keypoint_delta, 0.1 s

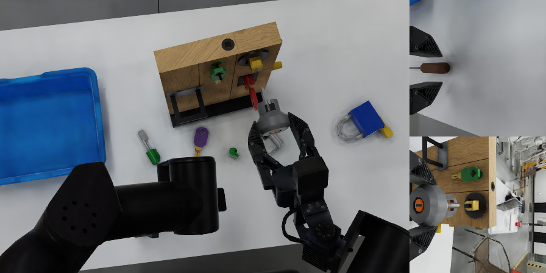R 125 910 227, -22 42 88, 97 -1 25, 60. L -155 1140 69, -43 90 -7, 14 -1 -99, 37. Camera 1178, 0 98 22, 100 0 0

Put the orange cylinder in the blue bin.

R500500500540500511460500490 L510474505506503499501500507
